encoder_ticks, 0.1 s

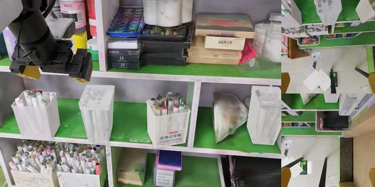R joints -13 77 97 -83 -5 -12, 277 -286 364, 47 -1 -88, 1 -100 1, 94. L joints 5 76 91 -75 4 6, 297 254 354, 52 -2 -86, -4 -100 -1, 94. Camera -213 21 624, 86 10 -51, 12 -99 0
1904,2922,3148,1109,1987,1914,94,2099,2910,3088,1194,2089,2120,94

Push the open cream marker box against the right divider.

1904,2922,3147,1109,1987,1914,94,2010,2852,2959,1340,2029,2016,94
